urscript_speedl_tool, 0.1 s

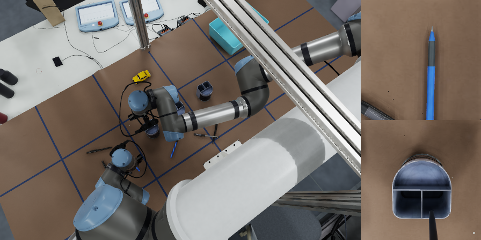R -195 1115 386, -12 98 17, -85 -1 -53, 8. L -246 1263 140, 0 100 -1, 74 1 67, 33. Camera 1361, 0 95 30, 100 0 0

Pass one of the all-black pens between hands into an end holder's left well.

speedl(in_tool([0.017, 0.000, 0.052, 0.00, 0.00, 0.00]), a=5) # right
rq_move(255) # right
speedl(in_tool([0.028, 0.000, 0.040, 0.00, 0.00, 0.00]), a=5) # left
rq_move(162) # left
